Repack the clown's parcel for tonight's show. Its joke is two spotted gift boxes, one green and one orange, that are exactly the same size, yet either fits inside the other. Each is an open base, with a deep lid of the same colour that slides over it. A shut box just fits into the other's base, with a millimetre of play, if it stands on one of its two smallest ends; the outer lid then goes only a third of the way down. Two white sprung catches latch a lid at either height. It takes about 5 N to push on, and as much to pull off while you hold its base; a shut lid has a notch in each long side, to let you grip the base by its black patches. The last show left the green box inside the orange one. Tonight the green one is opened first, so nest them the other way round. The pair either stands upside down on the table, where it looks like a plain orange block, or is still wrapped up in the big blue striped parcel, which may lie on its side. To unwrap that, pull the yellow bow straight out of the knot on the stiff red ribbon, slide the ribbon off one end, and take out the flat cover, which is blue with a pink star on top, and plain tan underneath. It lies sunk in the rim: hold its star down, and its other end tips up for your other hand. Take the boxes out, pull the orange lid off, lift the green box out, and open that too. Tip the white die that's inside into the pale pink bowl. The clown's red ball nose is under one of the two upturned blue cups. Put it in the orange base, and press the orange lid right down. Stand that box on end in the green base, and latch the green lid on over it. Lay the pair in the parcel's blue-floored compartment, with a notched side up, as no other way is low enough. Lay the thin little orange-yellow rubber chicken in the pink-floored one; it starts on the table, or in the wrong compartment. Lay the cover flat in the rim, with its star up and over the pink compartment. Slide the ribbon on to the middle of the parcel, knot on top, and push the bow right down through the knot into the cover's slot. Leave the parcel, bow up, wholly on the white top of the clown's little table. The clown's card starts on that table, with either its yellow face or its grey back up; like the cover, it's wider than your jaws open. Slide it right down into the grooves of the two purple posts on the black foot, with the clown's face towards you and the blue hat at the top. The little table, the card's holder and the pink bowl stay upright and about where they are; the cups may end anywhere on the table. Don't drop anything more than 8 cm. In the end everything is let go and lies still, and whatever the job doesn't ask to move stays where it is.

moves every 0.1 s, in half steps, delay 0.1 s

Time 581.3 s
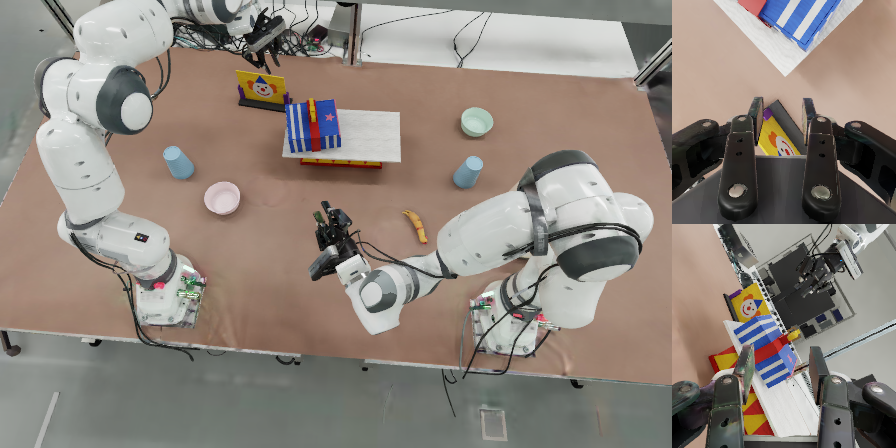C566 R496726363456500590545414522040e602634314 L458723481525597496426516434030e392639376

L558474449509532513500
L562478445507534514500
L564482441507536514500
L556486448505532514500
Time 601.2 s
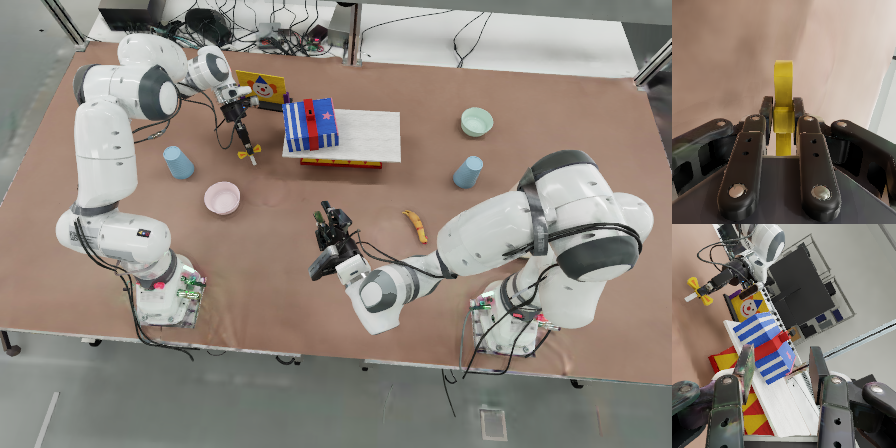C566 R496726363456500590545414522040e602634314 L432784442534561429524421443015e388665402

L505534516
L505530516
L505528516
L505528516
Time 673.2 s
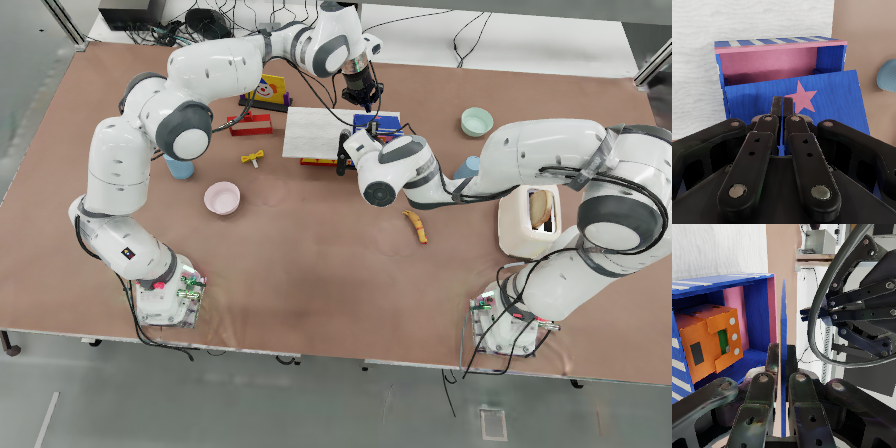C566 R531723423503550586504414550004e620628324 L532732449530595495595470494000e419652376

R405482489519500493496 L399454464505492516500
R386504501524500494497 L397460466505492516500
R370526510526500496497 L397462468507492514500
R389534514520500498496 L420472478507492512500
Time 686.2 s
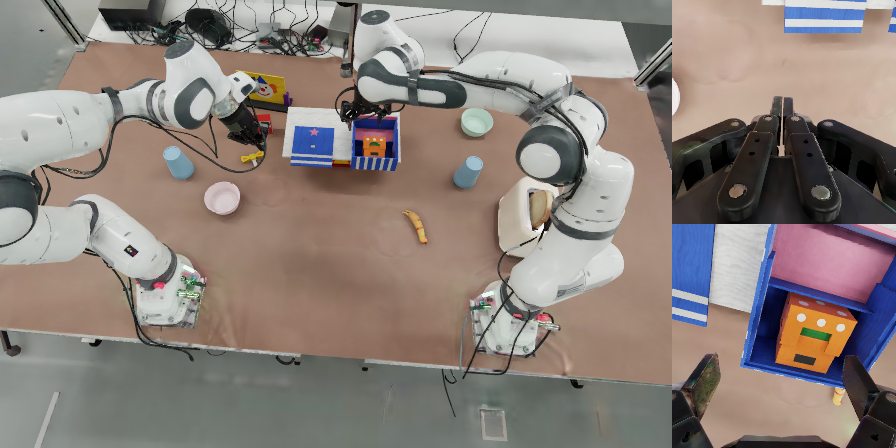C566 R530736435502599487598501521085e613646361 L455728409534594498594466496000e365627319

R544524521451538494500
R539528517453538494500
R527524512465530493500
R516526503477522494500
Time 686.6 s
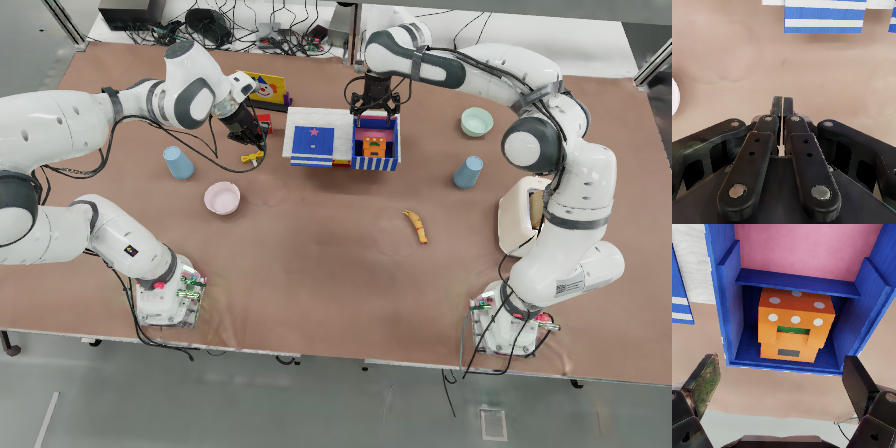C566 R537739438499594465600503505085e613655371 L455728409534594498594466496000e365627319

R508526493486514495500
R507522485489512493500
R511518483491510493500
R513516483493510492500
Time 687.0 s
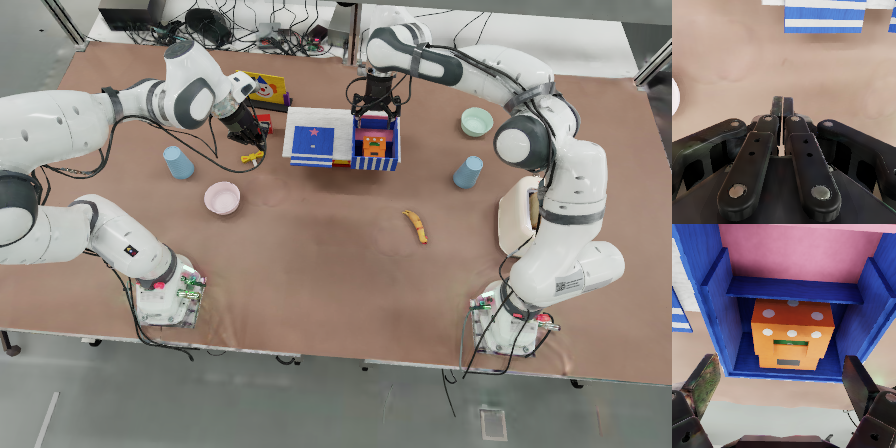C566 R537744439497591459600503500085e612661375 L455728409534594498594466496000e365627319

R513518483493508492500
R515520481493508492500
R515522481493508492500
R515518483494508494500
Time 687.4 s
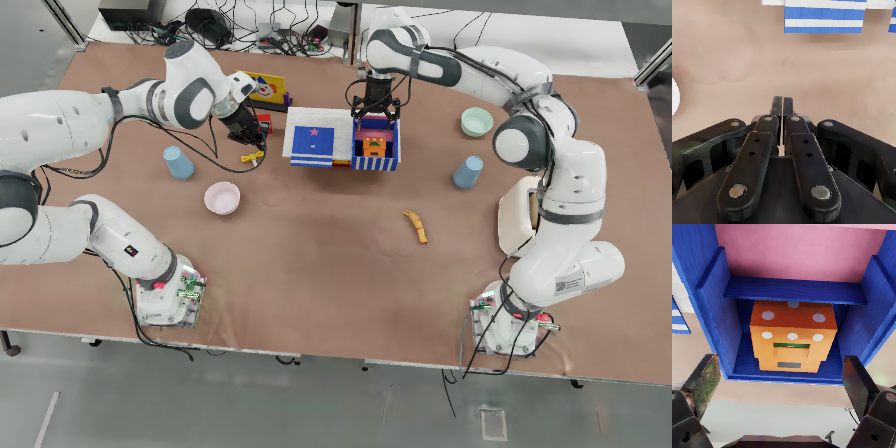C566 R537745438497590458600503499085e612661375 L455728409534594498594466496000e365627319

R515512487496508494500
R515508489498508494500
R515506491498508494500
R515506491498508494500
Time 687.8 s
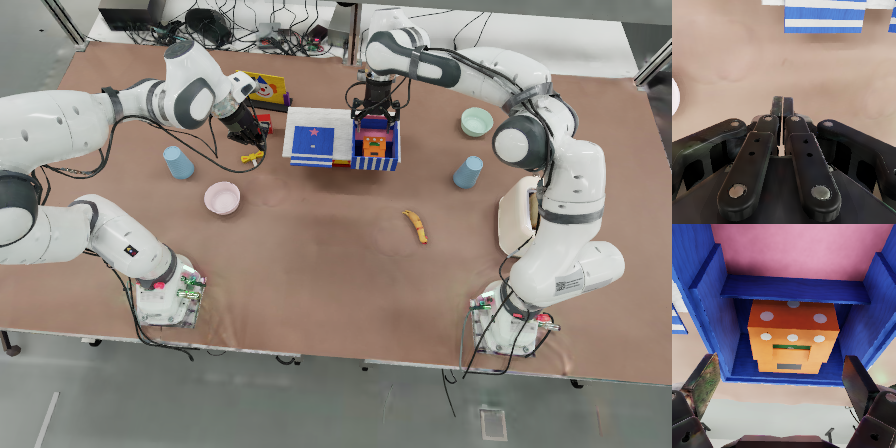C566 R537746437497590456600503499085e612662376 L455728409534594498594466496000e365627319

R515506491498508494500
R515506491498508494500
R515506491498508494500
R513506491498506494500
R510502493
R506498496
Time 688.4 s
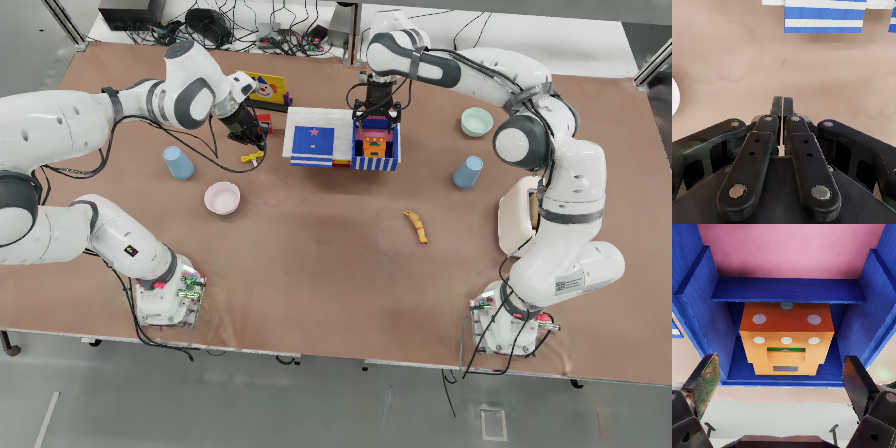C566 R538748436498590455600501496085e613662376 L455728409534594498594466496000e365627319

R504496496
R502496496
R502496496
R502494496
R502494496
R502494496
R502494496
R502494496
R502494496
R504496496
R504496498
R506496498
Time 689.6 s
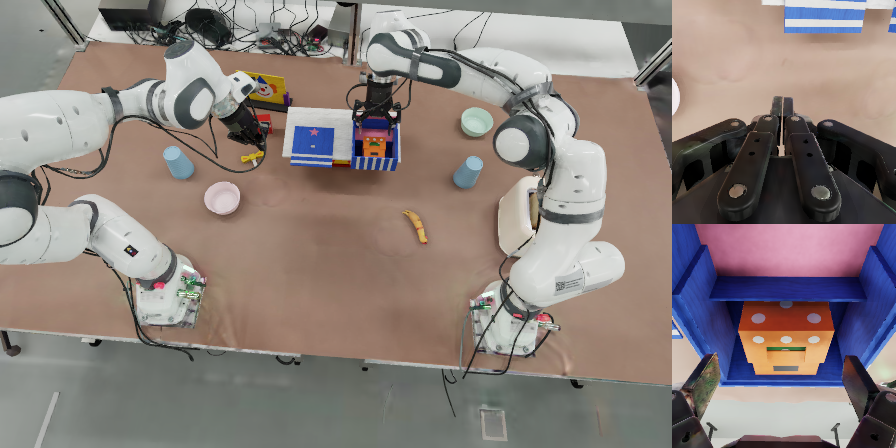C566 R538748436498589455600500496085e613662376 L455728409534594498594466496000e365627319

R506498498
R506498498
R506498498
R506510494
R505520488
R503532484
R501538482
R501536484
R503532486
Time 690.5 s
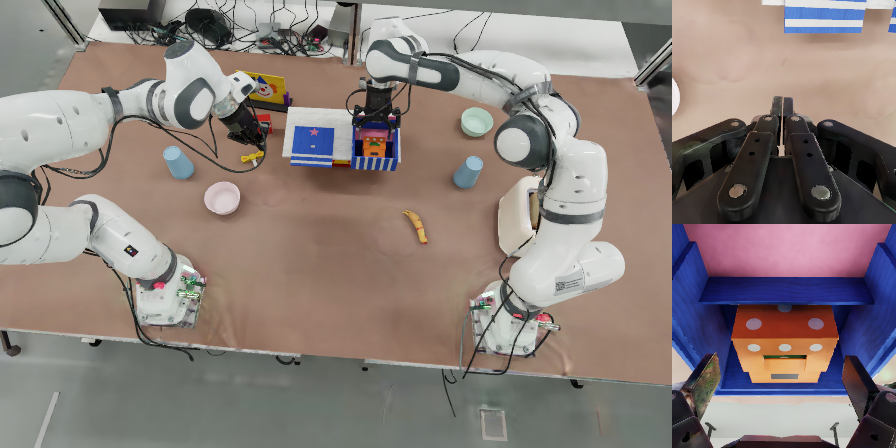C566 R538752433499589455600499496085e613661375 L455728409534594498594466496000e365627319

R503524488
R503514492
R502512494
R500510494
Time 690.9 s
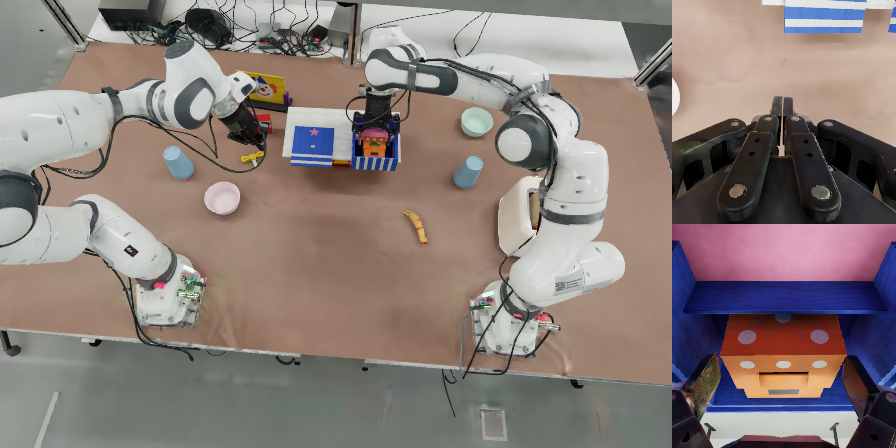C566 R538756431499589455600499496085e613661375 L455728409534594498594466496000e365627319

R500514494
R500516494
R500512496
R500508498
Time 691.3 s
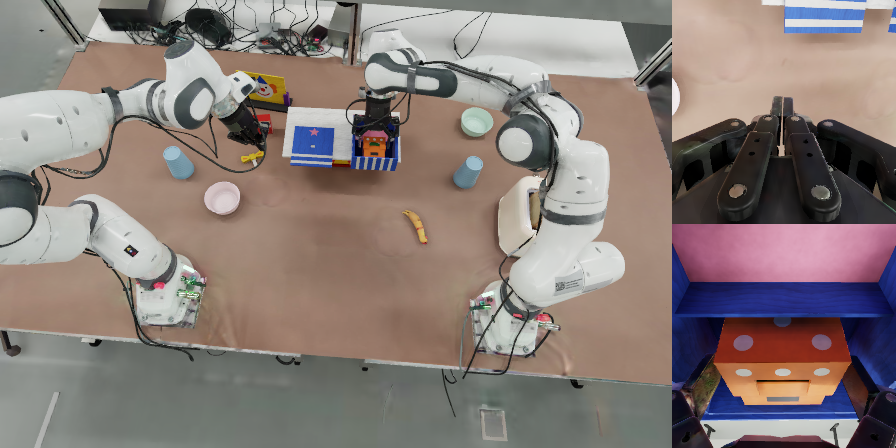C566 R539758430499589455600499496085e614660375 L455728409534594498594466496000e365627319

hold
hold
hold
hold
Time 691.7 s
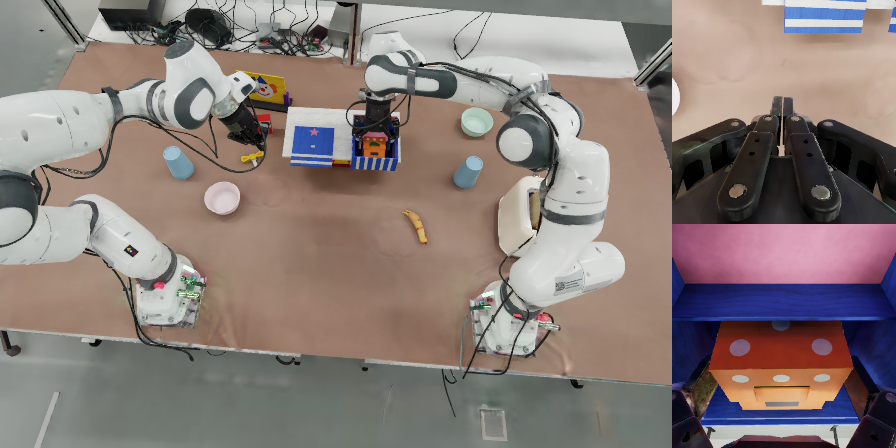C566 R539759430499589455600499496085e614660375 L455728409534594498594466496000e365627319

hold
hold
hold
hold
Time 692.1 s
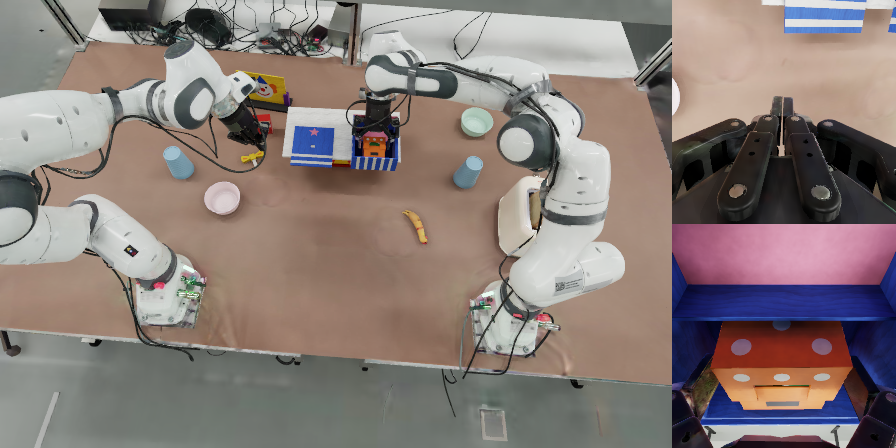C566 R539759430499590456600499496085e614659375 L455728409534594498594466496000e365627319

R498500500500500502460
R498500500500500502460
R500500500500500502460
R500500498500500500460
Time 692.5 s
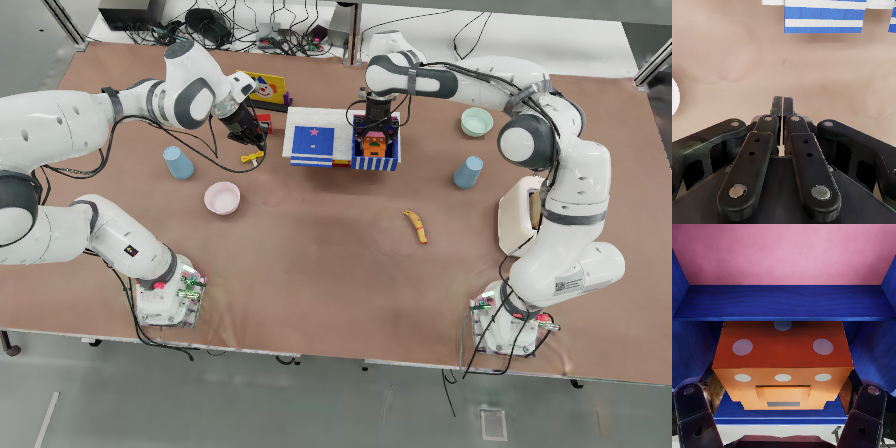C566 R538759430498590456600500495072e614659374 L455728409534594498594466496000e365627319

R500500498500498500460
R500500498500498500460
hold
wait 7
R500460500 L506472494487506491540
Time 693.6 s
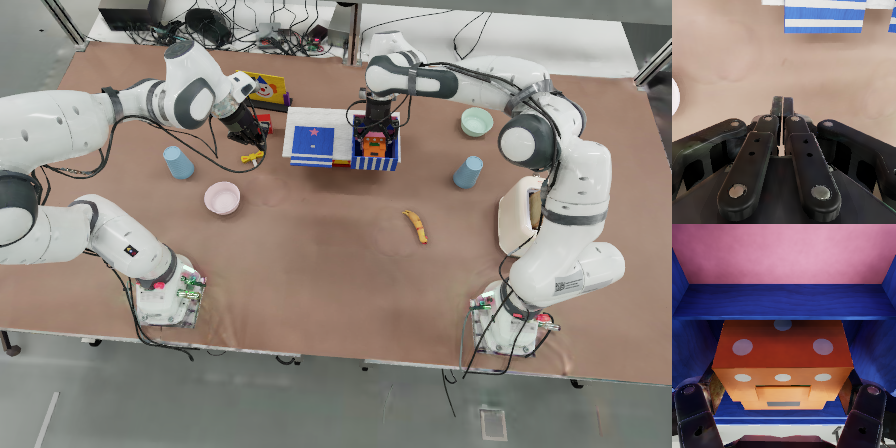C566 R538759430498590456600500495072e614659374 L455728409534594498594466496000e365627319

R500422500 L511444485475510484540
R502384500 L516418479462514477540
R500360502 L524404478456516471540
R490362495492514499490 L530408478452514472540
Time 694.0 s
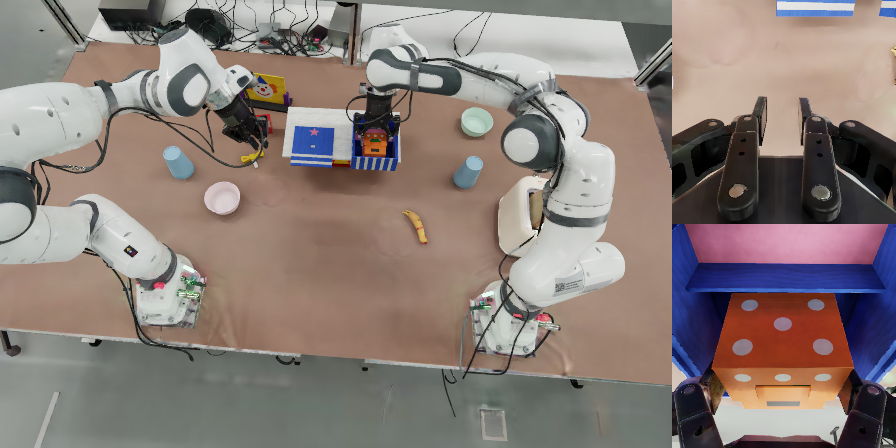C566 R538750430499590457600500496072e615656372 L454721407538592487592462498030e364627321

R477376488486528497490 L535420479448510474540
R466412480479540494490 L539438483446502478537
R458442479475546492490 L539450487444498482525
R454466477473550490490 L539460491445492486513
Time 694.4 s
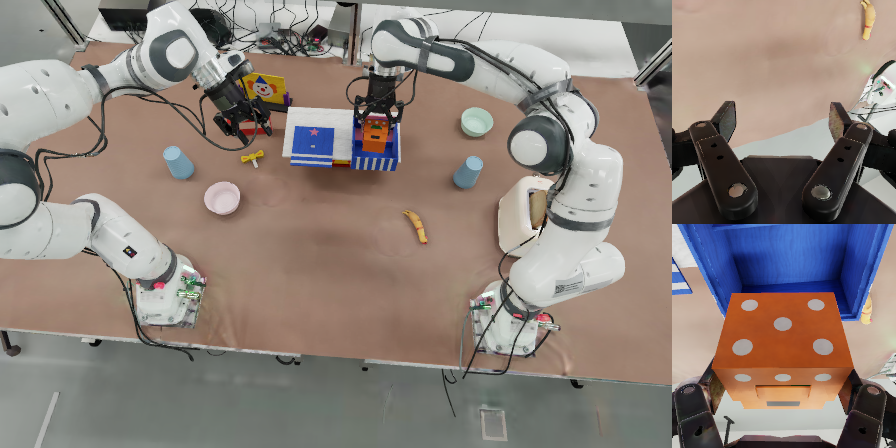C566 R536732426494588452599498485072e615652369 L456709402547581465588452506078e365626325

R452476478471552488490 L537464491445486488500
R452482480471552488490 L536468493447478492500
R452482482469550486490 L533470491447474492500
R452484482469550486490 L529472492449472494500
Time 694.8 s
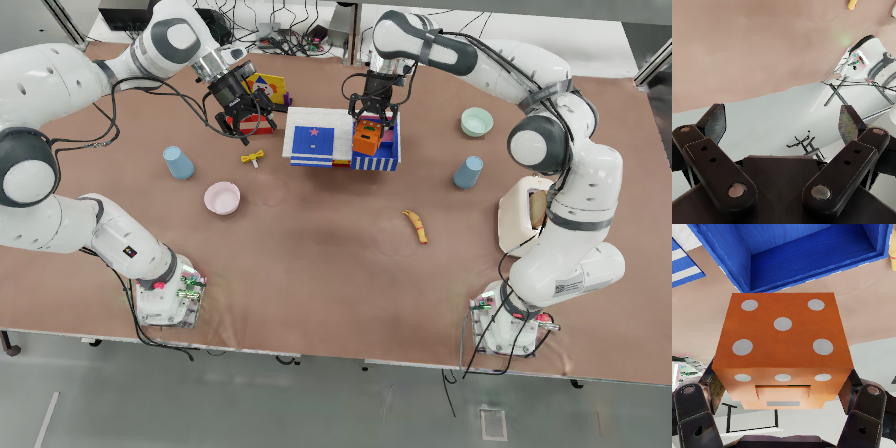C566 R530728421485582444592491462072e615653369 L460704399552568449585453525085e369625332

R452484480467548484490 L525474492451470494500
R452482478465548485490 L524480494451468494500
R452484476465546485490 L521486492451464494500
R454484475463544483490 L517494491453462492500
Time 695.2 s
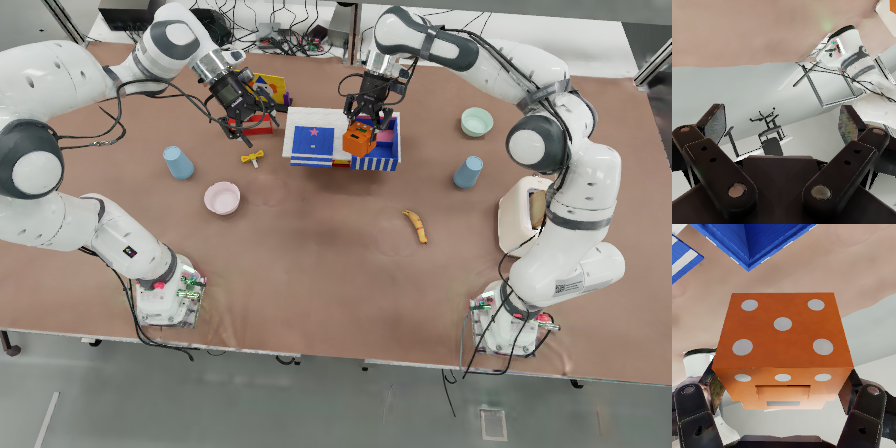C566 R523725417475574437579478443072e615653370 L463702397560556444580461546085e370625335

R454486473462544481490 L515500491453460492500
R452486476462544481490 L513502491455458489500
R452486476462542481490 L513504491457456489500
R450486476462542481490 L512508493461454489500
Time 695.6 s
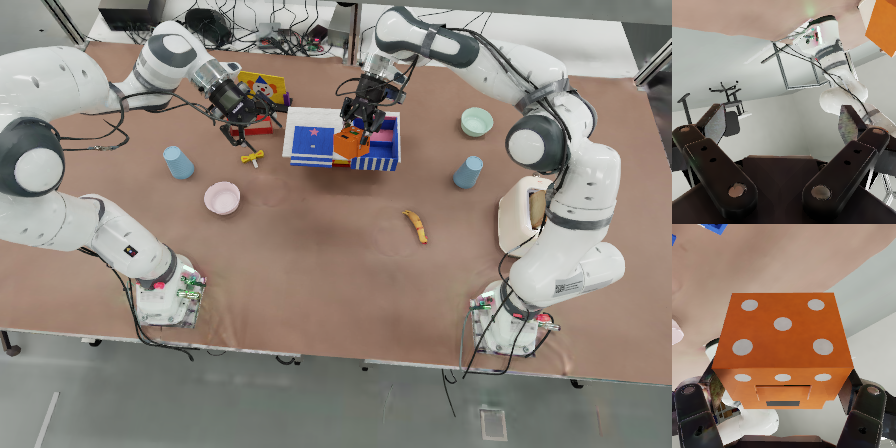C566 R517722411467564431564461433072e615654370 L466702396571543444570473567085e370625335

R450486476460540479490 L509508491463454491500
R450486476460538479490 L507504489463452491500
R452484476458538479490 L505502488465450491500
R450484476458536479490 L503500488465450489500
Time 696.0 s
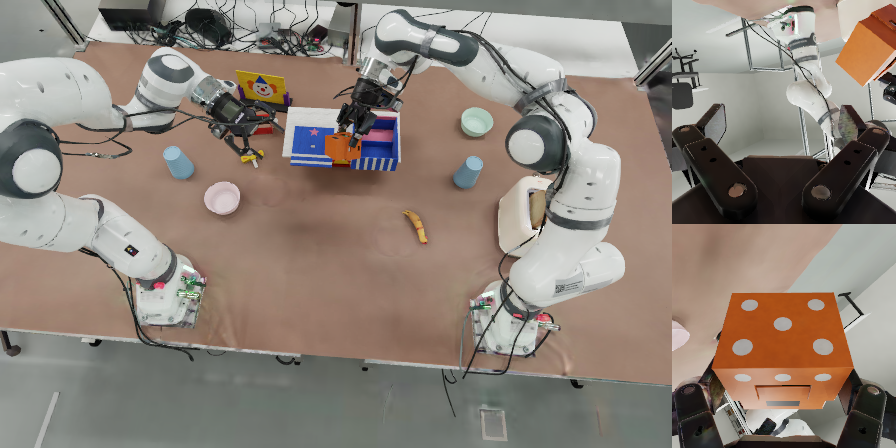C566 R511719407459554426546443432072e615654370 L468706395581532451555487583085e369625334

R450484474456536477490 L501502488465450489500
R450482474456532477490 L497498490475462492500
R450480472456532477490 L493494492486474495500
R450478472454530475490 L494486498494482494500
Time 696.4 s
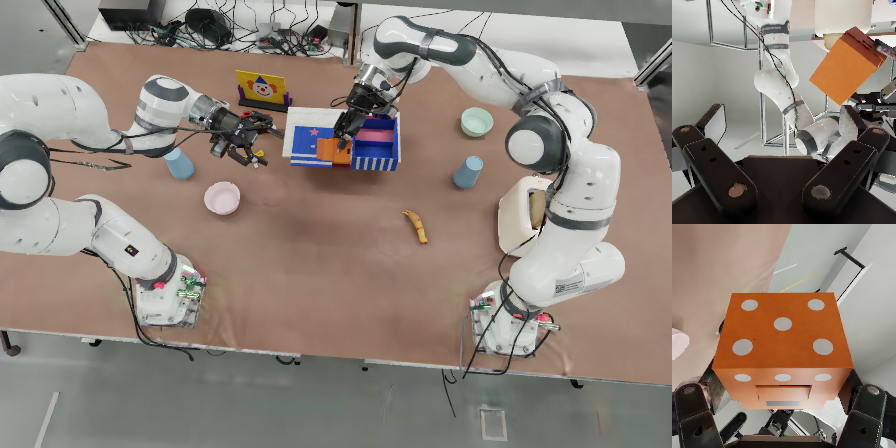C566 R504717402451542424529425440072e615654370 L469709393590523462539499592085e366626329

R450478472454528475490 L494482506498486494500
R452476472454526475490 L497482508500486496500
R452476472452524478490 L496484506500488496500
R452476470452524478490 L496484506500488496500
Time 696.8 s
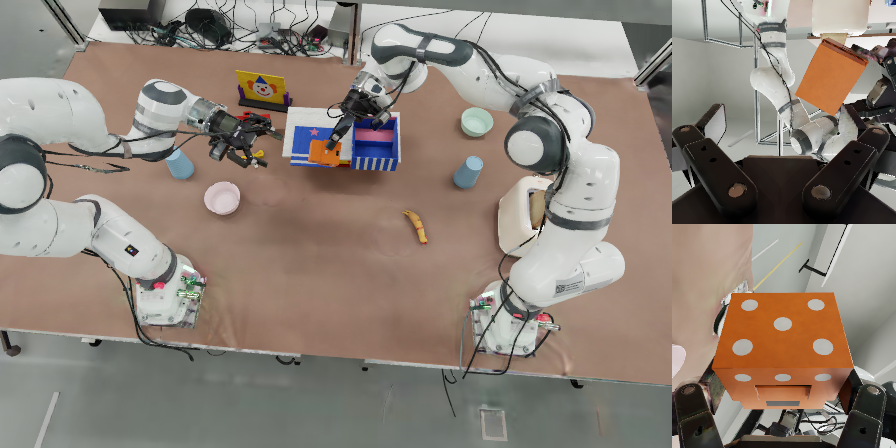C566 R498714397445530422512411456072e614654370 L469709393591522464537501593085e365626328

R452476470450522476490 L496484504500488494500
R462482481465516483490 L496484506500488494500
R465482483467514484490 L496484504500488496500
R467480484469512484490 L496484504500490496500
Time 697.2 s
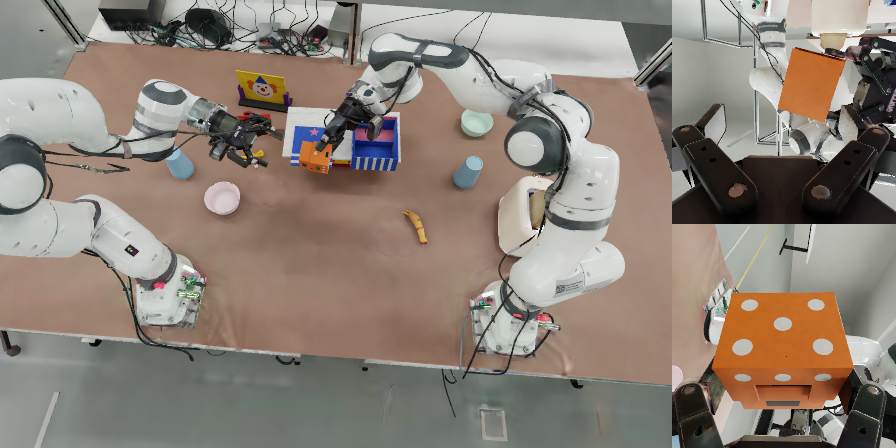C566 R493712393440519423500403476072e614654369 L469709393591522464537501593085e364626328

R467478484469512484490 L496484504500490496500
R473482490477508490490 L494484504500490496500
R475482492479508492490 L494484506500490496500
R475482494479508492490 L494484506500490494500
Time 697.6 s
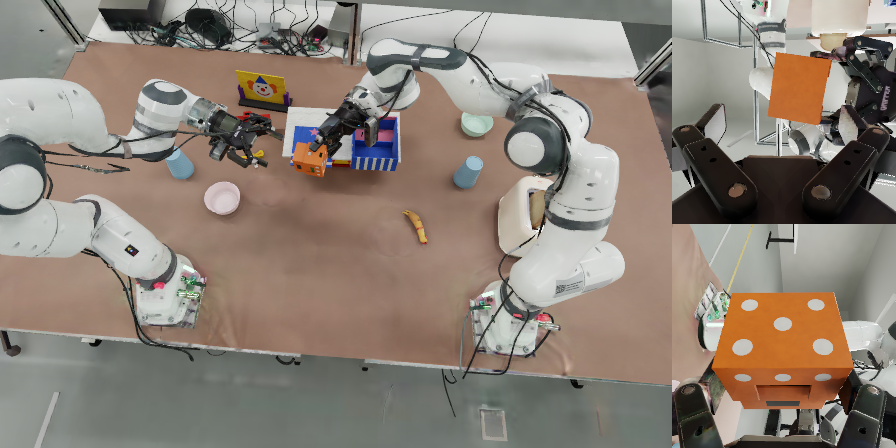C566 R490711390437513423493401489072e613654369 L469708393591522464537501593085e364626328

R475482494479508490490 L494484504500490494500
R473482492479508490490 L496484504500490494500
R473482492479508490490 L496484504500490494500
R475482492481508491490 L496484504500490494500
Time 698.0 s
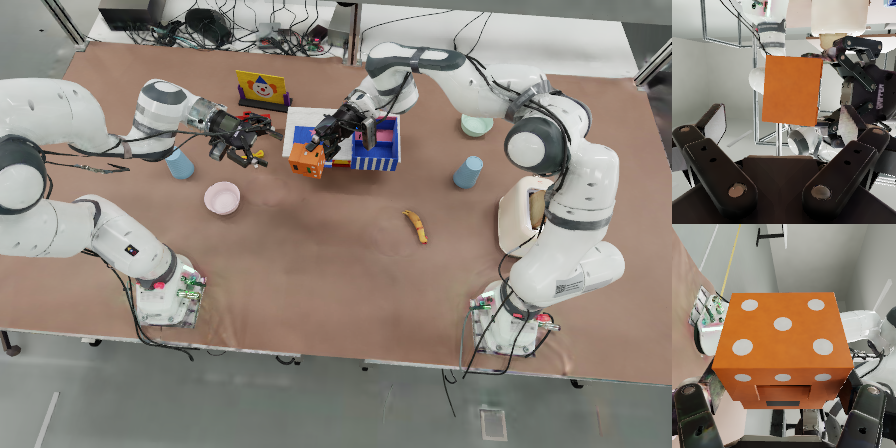C566 R487710389435509424489401498072e613653369 L469708393591522464537501593085e364626328

R482484495488506495490 L496484504500490494500
R486486499492504497490 L496484504500490494500
R490484501496502496490 L494488502502492496500
R490484503e489496491 L494492500502494498500
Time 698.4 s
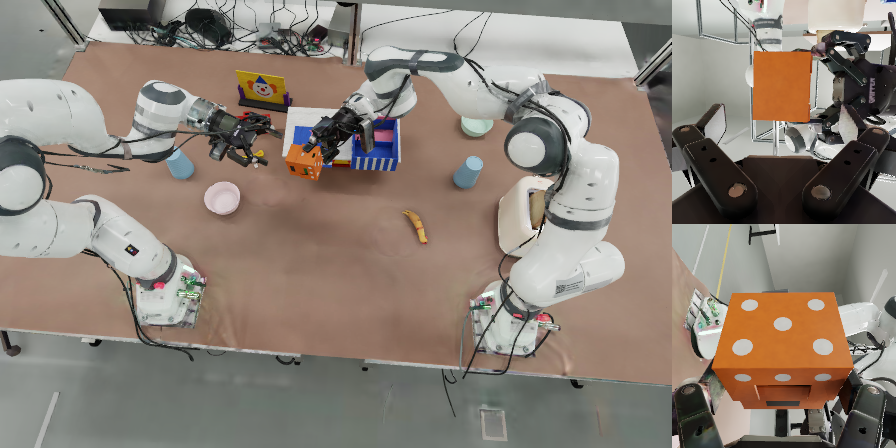C566 R486710388434506425487401503072e613653369 L469707393592521466535502594085e364626327

R490484503 L496496500
R490484503 L500498500
R492484503
R492484503
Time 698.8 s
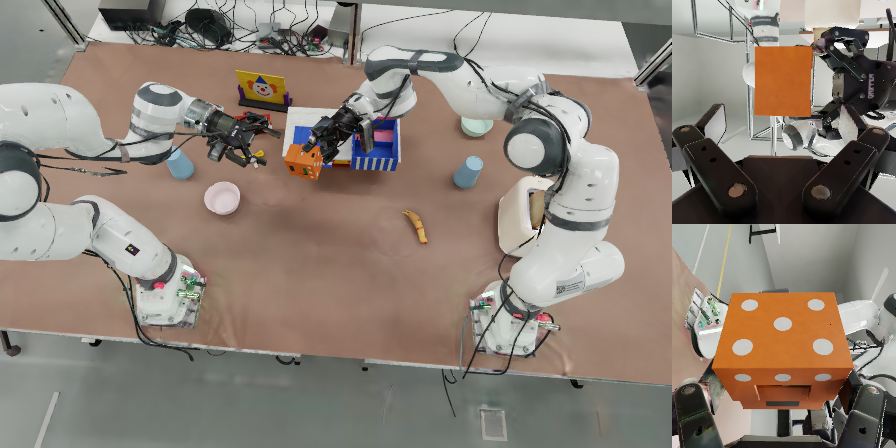C566 R486710388433506426487401503072e613653368 L469707393592520467533501594085e363626325

R494486502
R496490500
R498494502
R498496502
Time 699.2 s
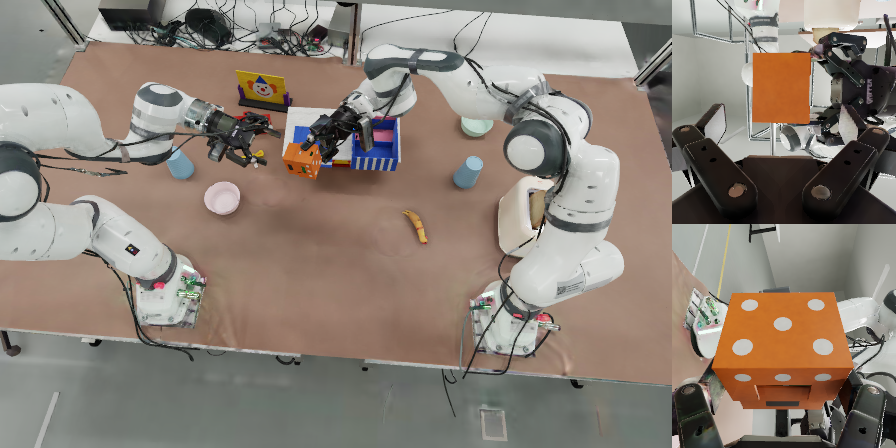C566 R485708388433507426486401504072e612652367 L469707393593520468533501594085e363626325

hold
hold
hold
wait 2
R498500504
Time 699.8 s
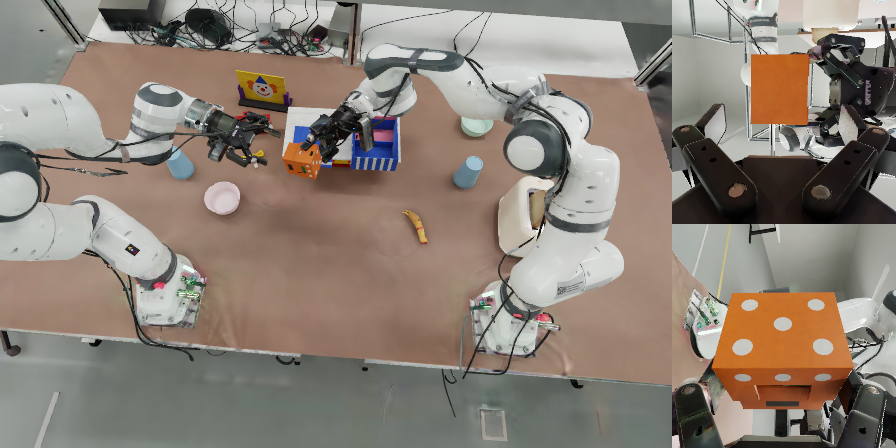C566 R485708388433507426486401504072e612652367 L469707393593520468532501595085e363626325

R498502504
R498502502
R498504502
R498504502
R498504502
R498504502
R496504500
R496502500 L500500496500492498500
R496502500 L499502490500486498500
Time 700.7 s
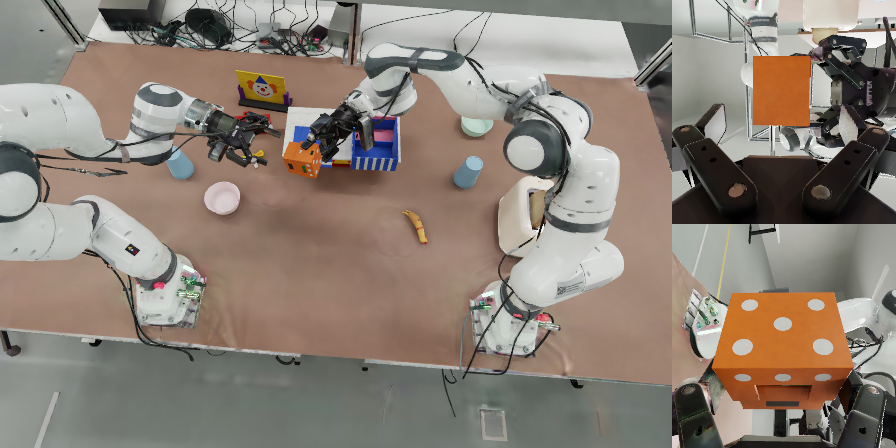C566 R485708388433507426486401504072e612652367 L469707393593520468532501595085e363626324

L497502486500486498500
L495500484502490498500
L495496488
L496496494
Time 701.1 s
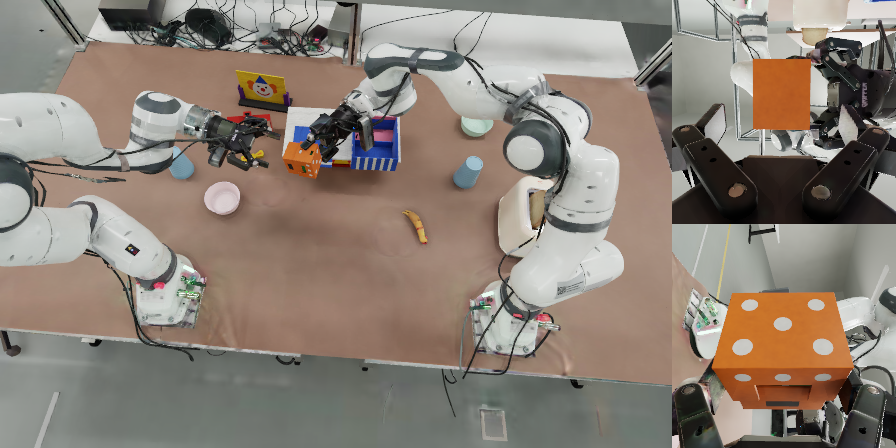C566 R485708388433506426486401504072e612652367 L469707392595519474526501597085e361627321

L498496498
hold
hold
hold
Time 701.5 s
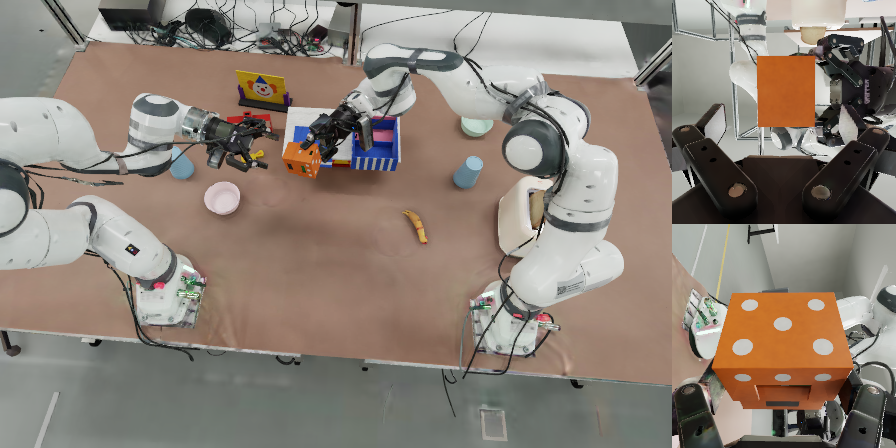C566 R485708388433506426486401505072e612653368 L469707391595519475525500597085e360628319

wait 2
L512500499
L524504496
L534508493
L539512491
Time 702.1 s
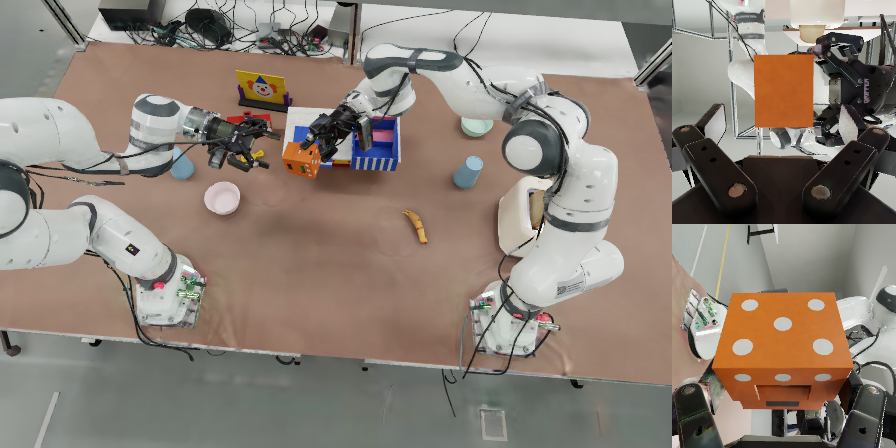C566 R484708388433506426486401505072e612653368 L470707391595519476525501597085e360628319

L541516489
L539518491
L537520491
L528520496
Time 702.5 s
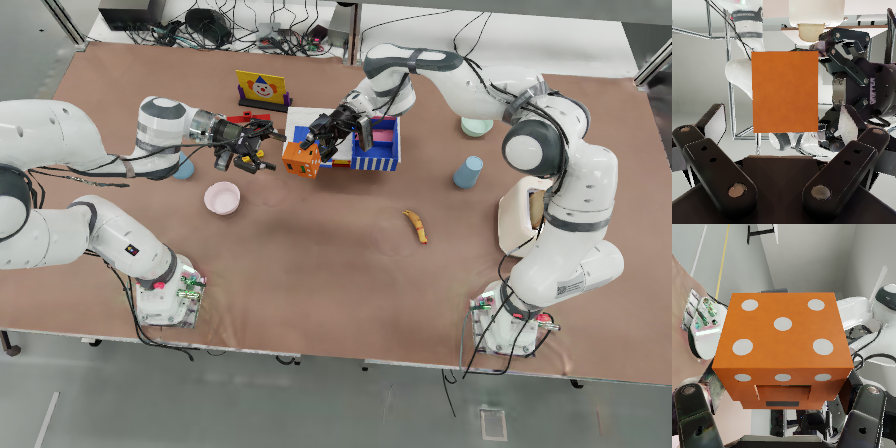C566 R484708388433506426486401505072e612653368 L474706390595519477524500597085e361628318

L528522498
L528524500
L532524500
L534526497
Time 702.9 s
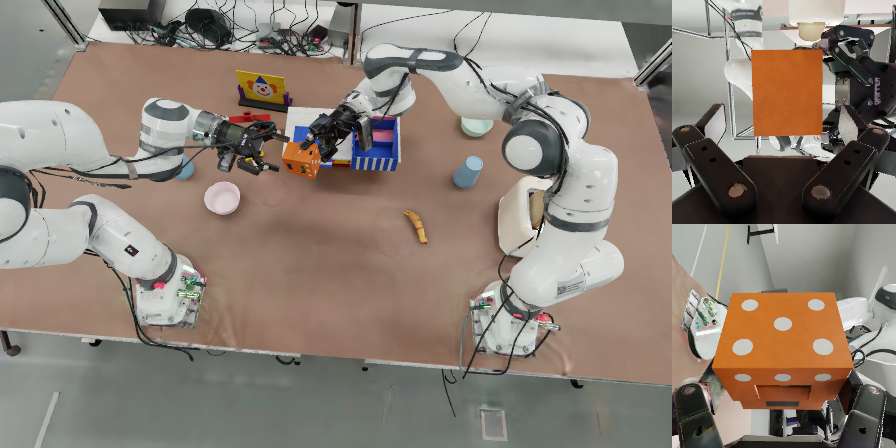C566 R484708388433506426486401505072e612653368 L476706389596518477523500597085e361627319

L530526500
L524524502
L520522504
L519520507
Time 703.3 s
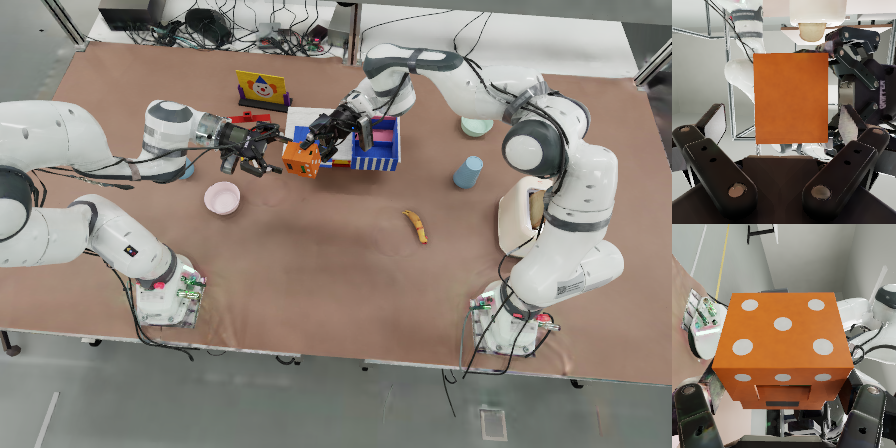C566 R485708388433506426486401505072e612653368 L478707388596518477524500597085e361627319

L519520507
L519520507
L517520509
L515516509
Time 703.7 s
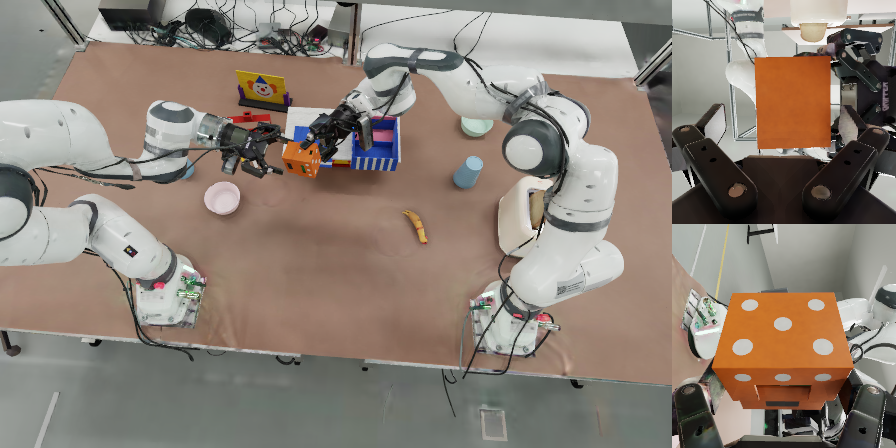C566 R485708388433506426486401505072e612653368 L479708388595519476524499597085e362627320

L509512509
L505508508
L500506506
L498504504
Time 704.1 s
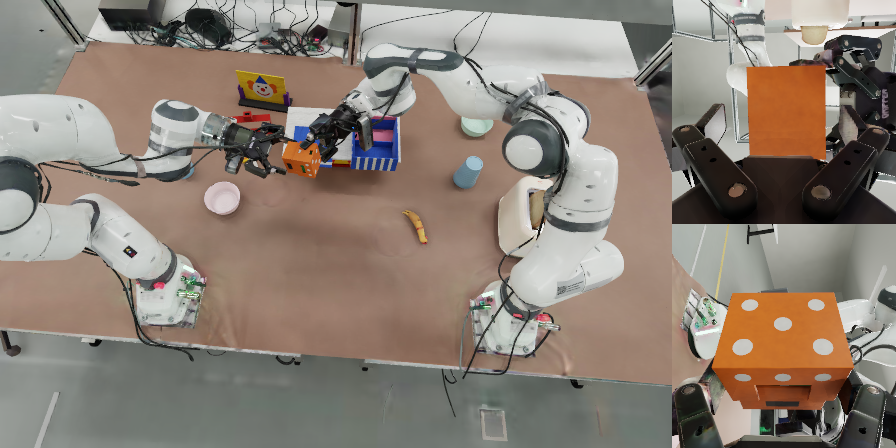C566 R485708388433506426486401505072e612653368 L480709388595519475525499597085e364626323

L498504504
L498504504
L498504504
L498504504
L498504504
L500504502
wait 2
